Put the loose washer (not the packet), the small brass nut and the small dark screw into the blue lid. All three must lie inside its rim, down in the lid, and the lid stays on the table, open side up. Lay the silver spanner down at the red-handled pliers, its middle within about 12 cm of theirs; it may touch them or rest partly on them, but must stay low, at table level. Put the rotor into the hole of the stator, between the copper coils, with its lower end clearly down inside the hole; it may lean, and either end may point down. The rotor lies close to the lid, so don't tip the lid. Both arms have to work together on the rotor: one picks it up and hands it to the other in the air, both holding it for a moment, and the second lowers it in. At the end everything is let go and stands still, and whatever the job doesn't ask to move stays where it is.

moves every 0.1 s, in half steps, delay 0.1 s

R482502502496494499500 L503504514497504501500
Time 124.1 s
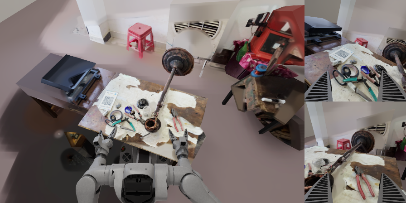C556 R554780377504541591600493499118e591727222 L422782373495539592594470518119e420740211

R463506504491488499500 L505508525493506503500
R458506505487478498500 L508504534494508506500
R462506503482470498500e510516517 L509500537495510504500
R463512497478468497500e512526525 L509504547492512504500
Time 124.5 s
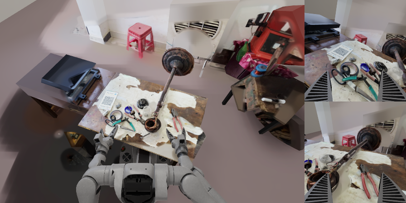C556 R548782379494547588599493510118e595729226 L423785377498543590595472515119e417749218

R469512499479470495500 L510506557491514506500e451592605
R467510502480468494500 L511504566490516508500e442590625
R464514503480468494500 L509508566489516509500
R462514503480466491500e558512607 L507506568492516509500
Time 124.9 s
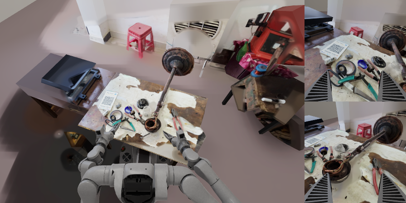C556 R541784378478560577594493533118e602732237 L426788387506551586597476508119e409764237

R461516505481466489500e555500619 L505504568490514508500e453544637
R463512509485468487487 L504506565490514508500e438520634
R459516506485468487487 L497508568491514510500
R458516505483466486483 L505512564489516509500
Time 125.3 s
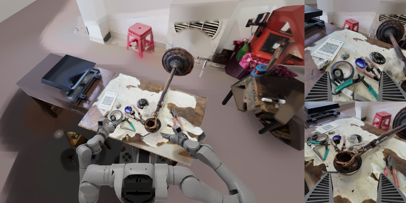C556 R533788378466572561584494554108e612730259 L428790399513558580598480499119e399772263

R461516505483466486491 L501512563489514509500e418460607
R462516506484466484485 L499514562487514508500e422450597
R463518504485466483491 L497516561487512508500
R462518503486466481485 L495514562489508509500
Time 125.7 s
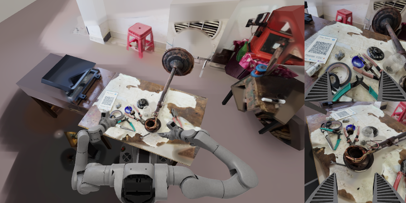C556 R525793378461582543569495572087e617722282 L431794410519566572598484489119e386766283

R456498516493462478491 L500516558490508508500e452440581
R474484531496474485495e479550642 L497506537495504504500e452442542
R456484533495462479491e450578688 L489506534494498506491
R437484532492450476490e437550723 L503518538489498505491
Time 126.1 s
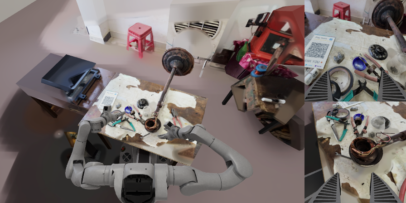C556 R524799375463587533563497578073e615726294 L432797418519572567598487486117e379757297

R419486530491438470485e429506749 L501516549489490505485e490458573
R412488530491428463491e420456765 L501514549491484503490e492454569
R416490532492420454485e409416774 L491514549489480505484
R424496531494416448490e398382773 L495514547489480505490
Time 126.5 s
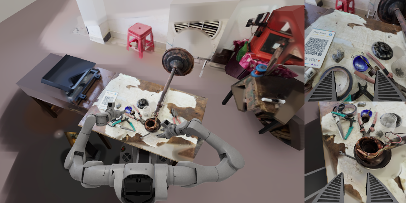C556 R517803376460589524555502584053e611734307 L435804424514578560599488492095e377749310

R437502530497412440485e385358767 L480506554491478506484
R454510532499412434491e371342753 L473498561494478508489
R477518535505414428488e362332730 L478492565496478507483
R498520542509420426493e356326699 L485484569497480505490
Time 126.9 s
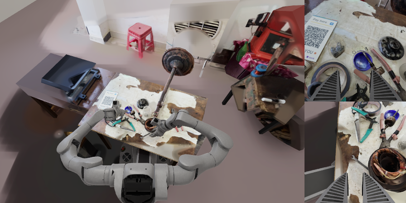C556 R501805374462592508529504595033e600730331 L438813428505585552600492505072e375729327

R511522548513428431490e360332661 L491484571497480505484
R509516554516436444495e369350619 L503490567495482504490
R486510553516446465500e394386575 L509490566496482502484
R459510535510456485500 L511500558495482504490
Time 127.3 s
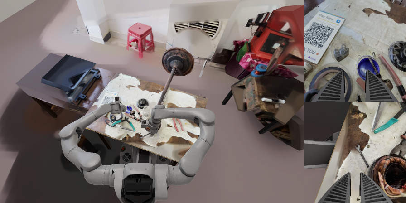C556 R502813377494600501489498599022e580710355 L437817437495589545598496518049e383715342

R457524514503460495500 L512510549492484504484e576460563
R461534508501460498500 L515506553493484503490
R467536506502464501500 L517504543494488501489
R472532505502470501500 L514512522493492503494e556482531
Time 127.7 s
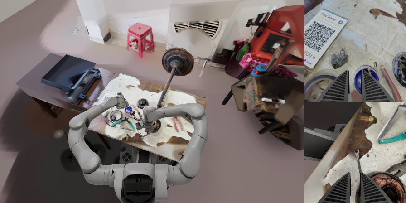C556 R493819381498600503458496591022e569703360 L439820446488592538595500530027e397708354

R479528503500476500500 L508510513496494502500e546476524
R489516502500488500500 L507494519
R492514502 L506492516500498500494
R493518503 L503502509497498501494
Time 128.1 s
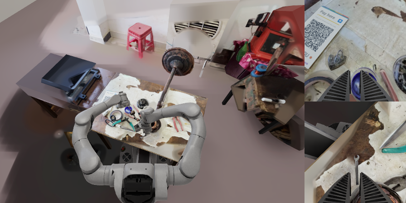C556 R491823381497600503450496586022e566703361 L440822448486592536594502533022e404706358

R493520503 L504506505e530478513
R494516501 L502506504497498501500e528474512
R494514501 L505486518
R496514502 L505492513
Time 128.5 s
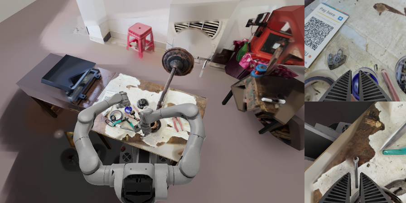C556 R489826381497600503450496586022e565705362 L440823448485593533594503534017e409703360

R496514502 L504502505500498500500
R496512502 L502504504e528480509
R498510503 L502504501e530474508
R499508504 L503484517
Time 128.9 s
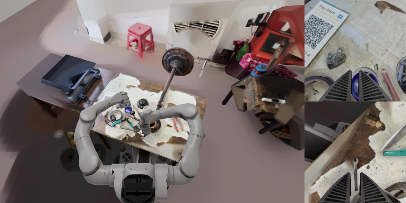C556 R488827381497600503450496586022e564707362 L440825448484593532594504535017e411702361

R501506503 L505486513
R501504503 L502498504
hold
hold
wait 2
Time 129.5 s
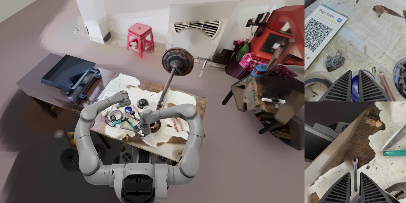C556 R488828381497600503450496586022e564707362 L441823450485593533594503535017e413700361

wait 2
R500502500 L499502502
R500504500 L497506505498498499500
R502506501 L497510505
R502506501 L501510503e521496505
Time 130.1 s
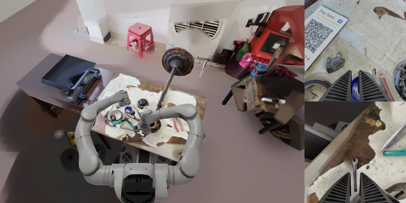C556 R489829381497600503449496586022e564707362 L440823451484593533593503536017e414700361

R502506501 L502510501e521494505
R502506501 L501500513
R502506501 L499502512
R503506499 L499508504
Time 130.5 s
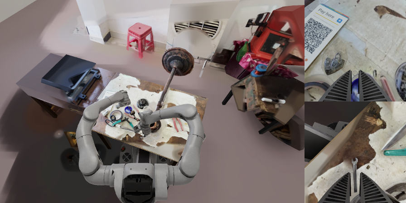C556 R489830381497600503449496586022e564708362 L440825452485593533593502536017e417699362

R503506499 L498514499
R500506500 L497514501
R502506501 L497514501
R502506501 L499510502
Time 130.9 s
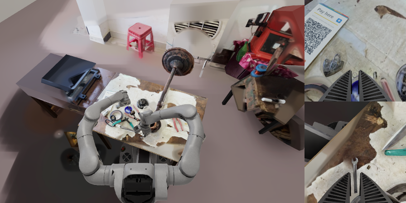C556 R489831381497600503449496586022e564709362 L439826453485593533593502537017e419701363

R502506501 L497512501
R502508501 L497512501
R500506500500498500500 L498512499
R501506498 L498512499
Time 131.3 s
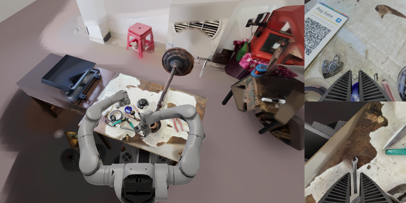C556 R489832382497600503449496586022e564709362 L439828454485593533593502537017e420702363

R501504498 L498512499
R501504498 L498510499
R500504500 L499508497
L499508497
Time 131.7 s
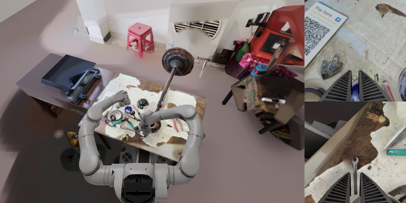C556 R490833381497600503449496586022e564710362 L439829454485593533593502537017e421703363

L499506497
L499506497
L498504496
L498504496
Le509498501
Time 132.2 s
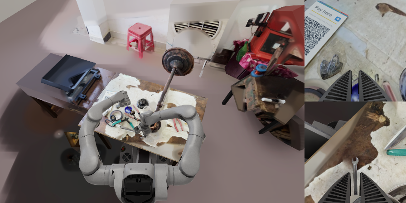C556 R490833381497600503449496586022e564710362 L439830454485593533593502536017e422703363

Le509498501
L500500500
L500500500
hold
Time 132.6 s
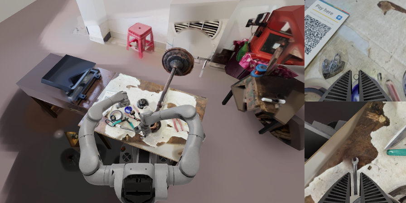C556 R490833381497600503449496586022e564710362 L438831453484593533593503536016e422703363

hold
hold
hold
hold
R500502500
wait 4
R500502500
hold
hold
hold
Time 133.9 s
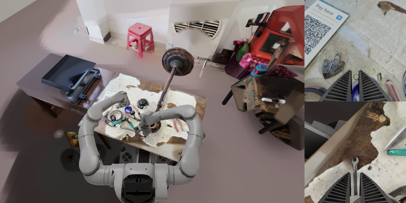C556 R490834381497600503449496586022e564710362 L438831453485593533593503536016e421702363

hold
hold
R500502500
R500504500
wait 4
R500502500
R500500500
R500500500500500500478 L500500500499500502491
R500500500500500500478 L500500500499500502491
R500500500500500500492
R500500500500500500492
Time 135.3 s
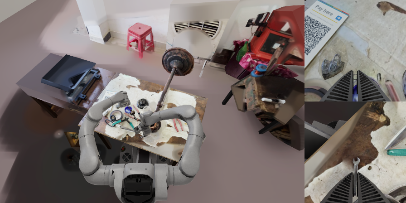C556 R490834382497600503449496586008e564710362 L438831453484593533593503536009e422702363

R500500500500500500492
hold
R500488500 L500488500
R500476500 L500476500
R501456498 L502456501
R499442497 L502442504
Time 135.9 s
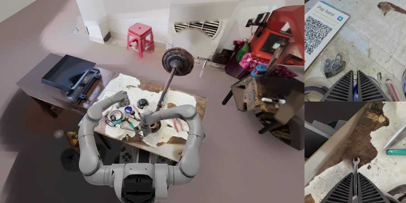C556 R490832382497600503448496585008e564709362 L438828453484593532593504536009e421701363

R498460499 L504458505
R500482500 L504480505
R499494497 L503494502
R499494497 L502494504
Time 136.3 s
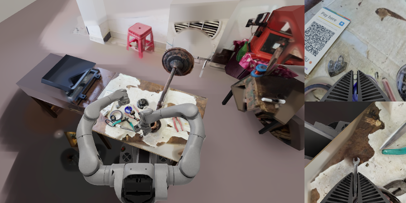C556 R490826382497600503448496585008e565705362 L438823453484593532593504536009e419697362

R499494497 L502494504
R499494497 L502496504
R499496497 L502496501
L502498501
hold
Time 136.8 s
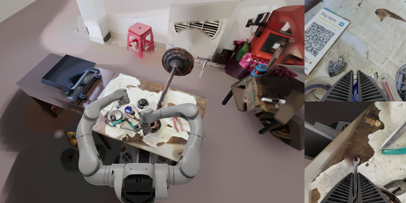C556 R490826382497600503448496586008e565705362 L438822453484593532593504536009e419697362

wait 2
R515492488500492500492 L501498498500508500500
R529482479500484500492 L503498495499514502500
R548474482500472500492 L502498489498522503500
R558468489502466501493 L503498488497528505500
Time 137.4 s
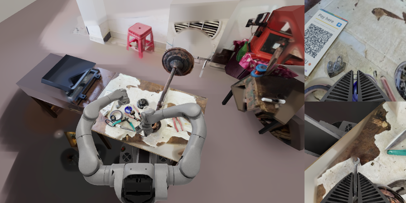C556 R494823378497600502442497581008e569701360 L438822452486593533595504530009e418696362

R541474496502478501493 L501498491498520503500
R543476507502478501493 L504498491499522504500
R558478515502468501492 L503498488498528506500
R543480512500476500492 L503498488498520503500
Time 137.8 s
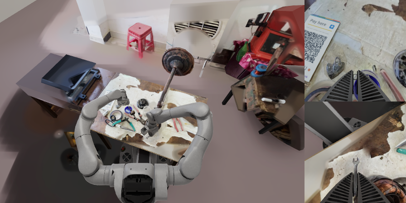C556 R504819377497600502428496569008e578694356 L439821451488593534599508513009e417694362

R541482521500478500493 L504498491498520503500
R558486532502470501492e542496473 L505502486497528505500
R549488531502476501492e538500475 L503502488498522503500
R548492532500478500493 L505500489498520503500
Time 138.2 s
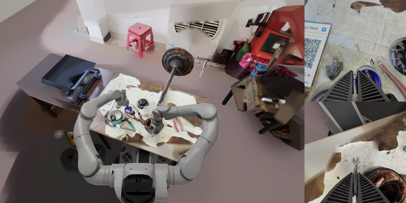C556 R513815381496600501416496554008e586691351 L439821449491594534599510497009e416691361

R557496541501472498493 L505502486497526505500
R550496536501476498492 L505502486497522505500
R548502540500474500492 L506502487498524503500
R555508547500468500493 L506504487497528505500
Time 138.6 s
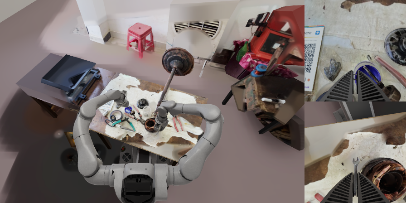C556 R522814389495600501407495536008e590691349 L440821448495594534597513480009e416690361

R547510534500478500493 L505504486498522503500
R544516532498476499493 L507504490498522503500e494500498
R550522544498468499493 L506506487497528505500
R541520532498476499493 L503510485497520505500
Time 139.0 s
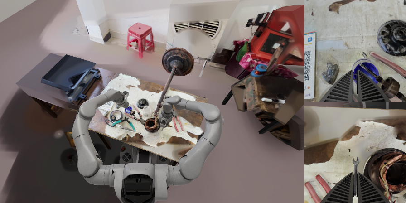C556 R530815396496600500402496521008e590693349 L441821447497594534592515465009e416689361

R535526531500476500493 L502512487497520505500
R541534540500468500493 L508510488497528505500
R534528525498476499493 L507508490498522503500
R528534516498486499493 L507506490498520503500
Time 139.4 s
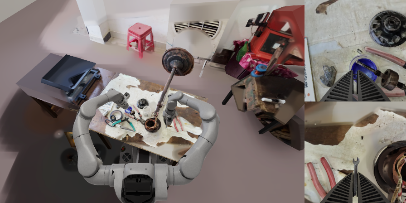C556 R538820403496600499400496503008e587698351 L441822445500594533585517450009e417688361

R526540522500488500493 L506508492498520503500
R528540519498490499493 L507508493498520503500
R518528510498494499493 L506506494499514502500
R514526505 L506510494498518503500
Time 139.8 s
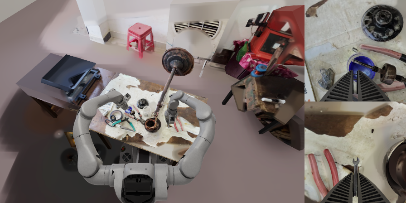C556 R542826407495600499400495496008e584703353 L442824444502595531578518440009e418688361

R513526506 L506512494498524503500
R512520503 L507508497499518502500
R509516501 L506506499499512502500
R509516501 L504508498499510502500
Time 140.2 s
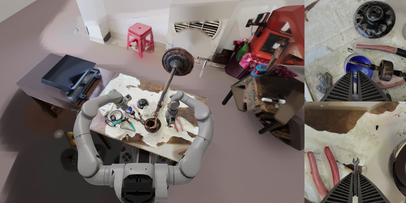C556 R544829408495600499400495495008e583706354 L443825444504595530569519430009e419688361

R509516501 L501508498501508503500e497508501
R506510499 L499506497
R506510499 L500512493
R506512502 L499512494
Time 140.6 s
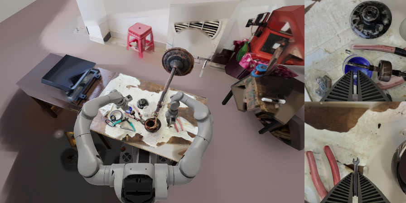C556 R545831409495600499400495495008e582707354 L444826444504595530566520428009e419689362

R506512502 L499512497
R507512500 L500512500
R507510500 L500508500
R506506499501498498514 L502504501500502500513
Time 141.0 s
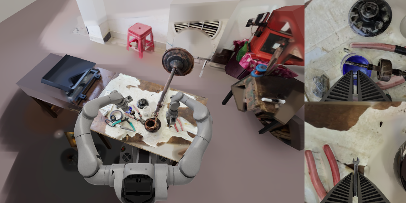C556 R545833409495600499400495495008e582708354 L444828443504595529566519428009e420690362

R504504498501498498514 L502502501500502500513
R503502499498498499513e501510498 L500502500500502500509
R508502503e498512499
R512508496
